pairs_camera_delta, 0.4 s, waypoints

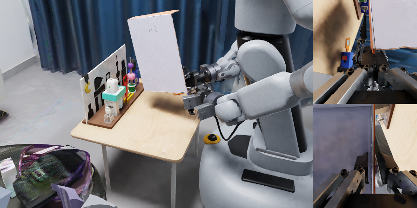R 45 -62 1334, -90 33 -29, 22 91 36, 18. L 123 -57 1278, -39 -27 88, -23 -90 -37, 2. Camera 756, -1 -86 -51

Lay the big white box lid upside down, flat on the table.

R: position x=+46 y=-25 z=+20 rotation rx=+0.3 ry=+0.7 rz=-0.3 grip=+1 | L: position x=-5 y=+6 z=-4 rotation rx=-1.9 ry=-0.9 rz=+1.6 grip=-2
